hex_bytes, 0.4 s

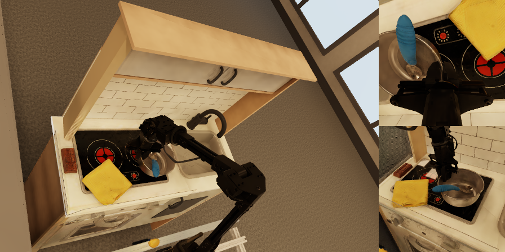R 321 728 474, 19 98 0, -97 18 -13, 6. Camera 790, 45 67 59, 83 -56 0

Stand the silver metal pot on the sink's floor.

7F97ED7F77FC7F6802FFF
